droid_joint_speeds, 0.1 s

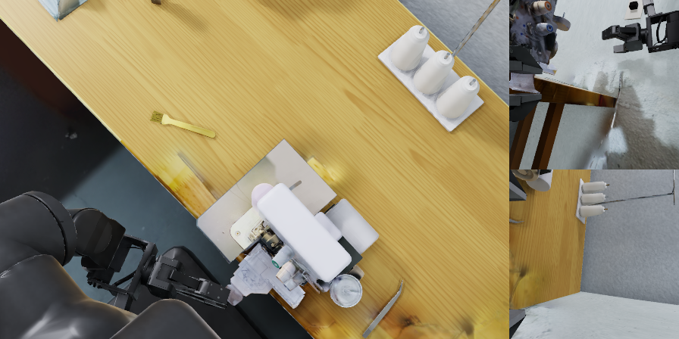R joints 69 -9 -7 -149 -8 2 4, 252 -226 169, 95 15 -28, 16 -99 2, 107. L joints 38 23 -5 -95 -102 -47 48, 129 68 -8, 50 -87 6, -17 -16 -97, 23. Camera 165 18 1053, 15 16 -98, 74 -67 0

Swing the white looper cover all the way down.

[0.00, 0.00, 0.00, 0.00, 0.00, 0.00, 0.00, 0.00, -0.09, 0.02, -0.09, 0.10, -0.15, 0.10, 0.14, 0.79]
